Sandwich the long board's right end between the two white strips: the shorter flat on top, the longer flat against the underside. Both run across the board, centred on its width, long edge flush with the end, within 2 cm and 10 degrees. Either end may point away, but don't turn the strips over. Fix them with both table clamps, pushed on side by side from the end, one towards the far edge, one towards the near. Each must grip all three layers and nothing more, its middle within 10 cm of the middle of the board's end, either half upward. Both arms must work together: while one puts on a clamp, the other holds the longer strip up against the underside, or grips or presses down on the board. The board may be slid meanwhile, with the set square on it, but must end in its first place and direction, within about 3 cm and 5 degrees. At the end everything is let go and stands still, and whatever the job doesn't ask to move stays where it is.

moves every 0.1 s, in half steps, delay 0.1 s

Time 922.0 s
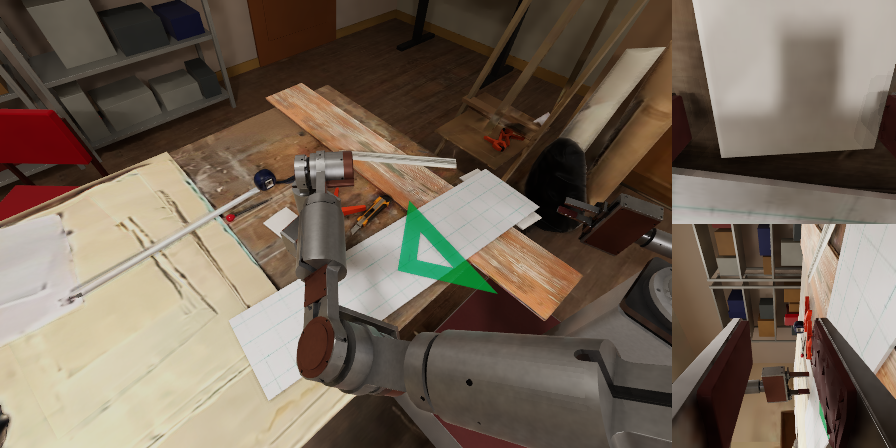C552 R643649387416500555501600501026e747600294 L485673366506600507566491575084e495595280

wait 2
L502504502
L502506502
L502506502
L502506502
L502504502
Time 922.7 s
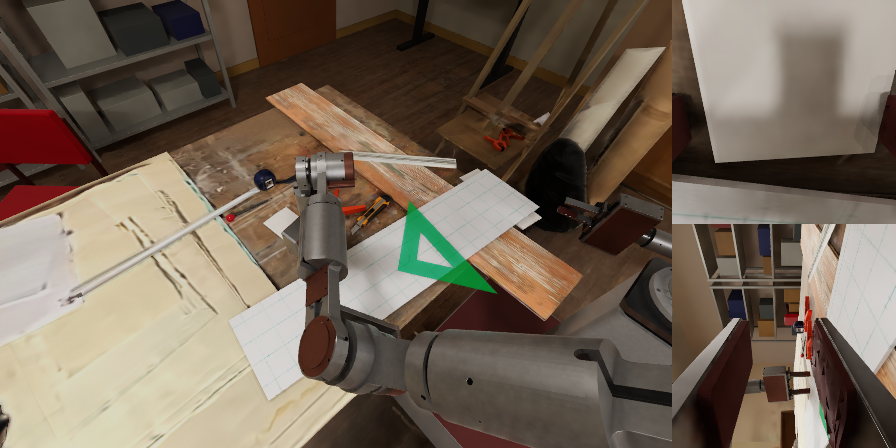C552 R643649387416500555501600501026e747600294 L486674367506600507566491575084e496595281

L502502502
L502502504
L502502504
L502502502
L502500502
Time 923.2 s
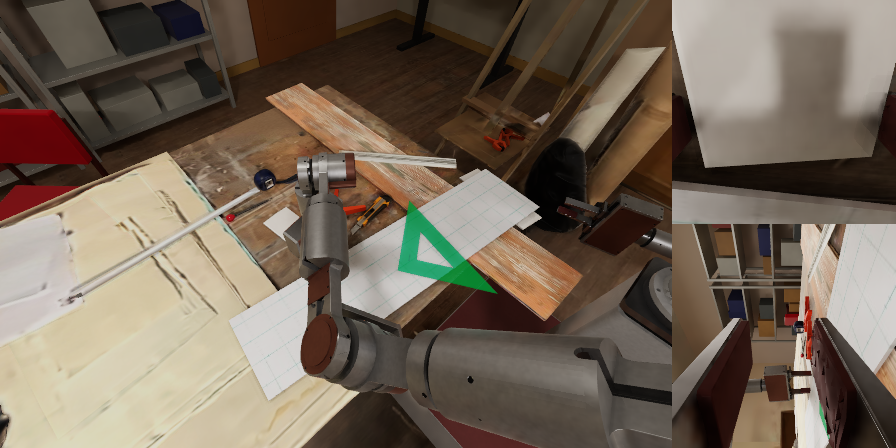C552 R643649387416500555501600501026e747600294 L486675367506600507566491575084e496596282

L502500504
L504500504
L502500504500500502500
L502500504498498502500
L502502504e511508511
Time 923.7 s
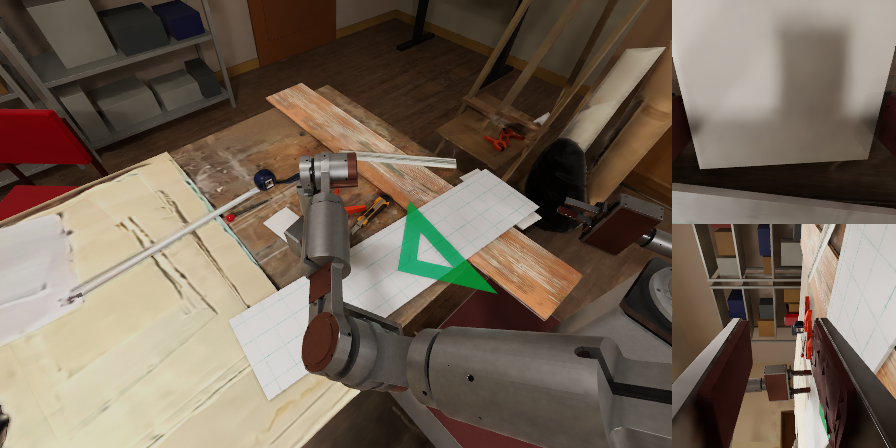C552 R643649387416500555501600501026e747600294 L487675368505600506566492575084e497596282

Le511508507
hold
hold
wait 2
L500500502496498502500
L502502502494498505500
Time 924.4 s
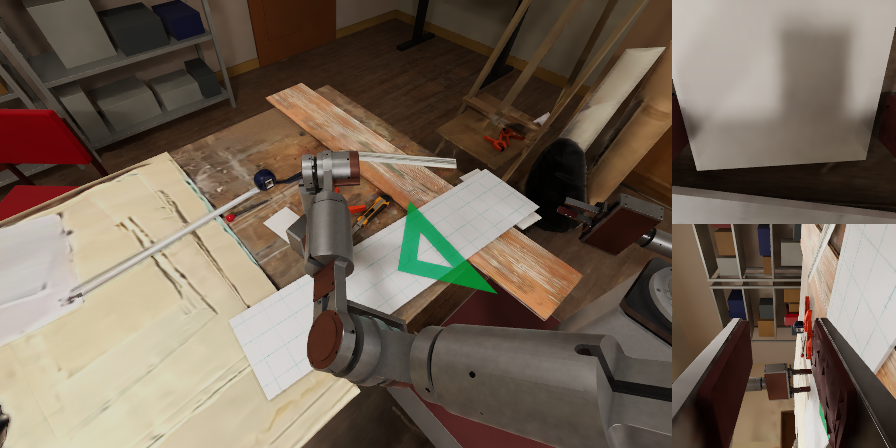C552 R643649387416500555501600501026e747600294 L487675369504600506565493575084e498596284

L502504504495498507500
L502504504493498507500
L502502504494498505500
L500502502496498504500
hold
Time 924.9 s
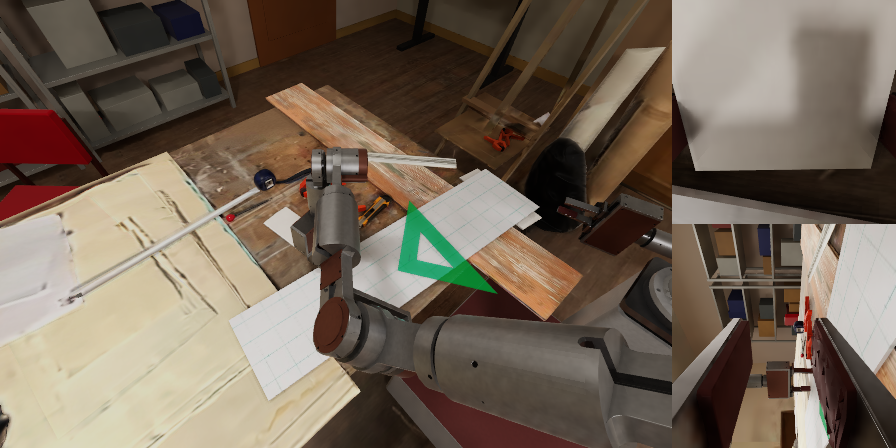C552 R643649387416500555501600501026e747600294 L487676369499600501564500576084e500596287

hold
L500500500498500500481
L500500500498500500481
L500500500500500500483
L500500500500500500483
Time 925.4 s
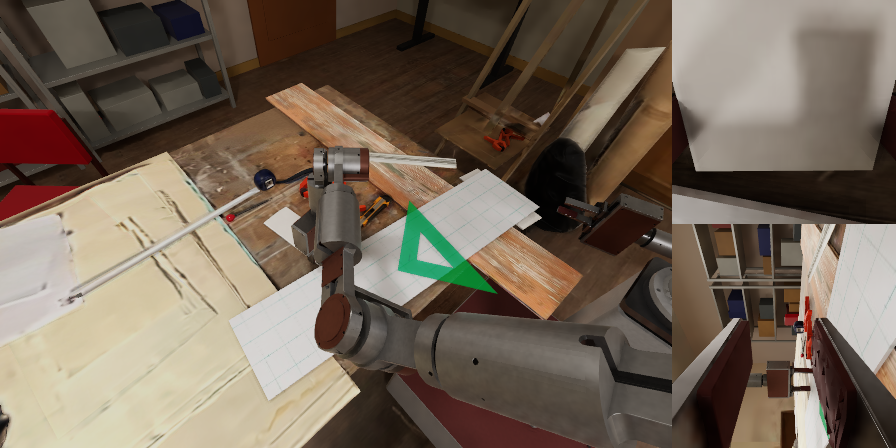C552 R643649387416500555501600501026e747600294 L488676369499600500565500576083e500595288

L500500500500500500483
L498498502
L496494502
L494484505e507500507
L493476507e505498509
L493474509
L495480507
L496478502
L498472502
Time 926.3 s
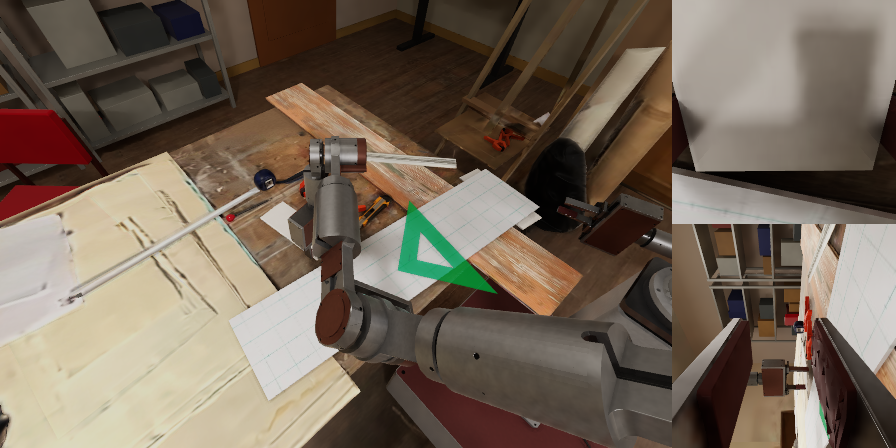C552 R643649387416500555501600501026e747600294 L486670370499600500564500577083e500594290

L500470502
L500472500
L500486500
hold
hold
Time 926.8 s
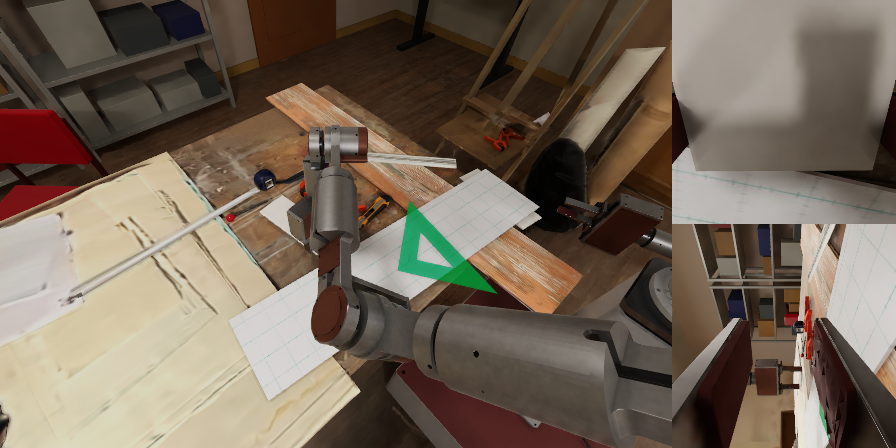C552 R643649387416500555501600501026e747600294 L486665371499600500565500576083e500593290

hold
L508496503e502500504
L532490513498498498490e510502513
L565482523498494498490e521504524
L596470532500492498490e530508531
L618462533498492496490e537508540
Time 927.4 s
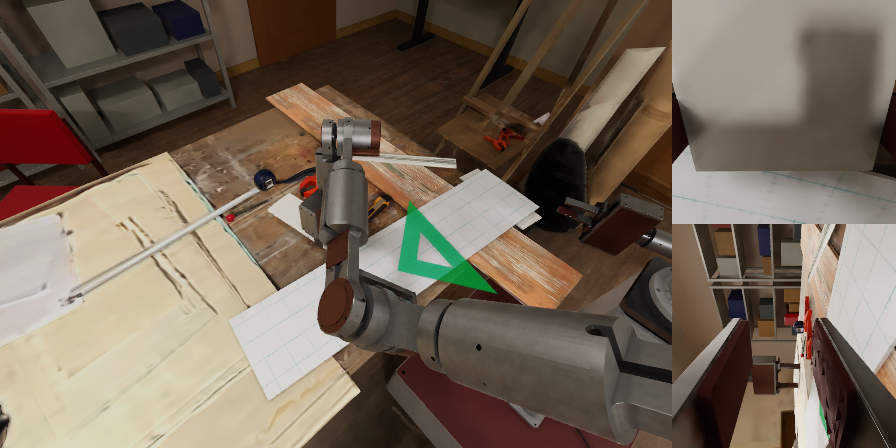C552 R643649387416500555501600501026e747600294 L498661375500600500560500580083e503593295

L632454532498490496490e546506547
L642444528498490498490e550506549
L643438522498490500490e554504550
L639434517500490502490e556502550
L630434510502488502490e555500546
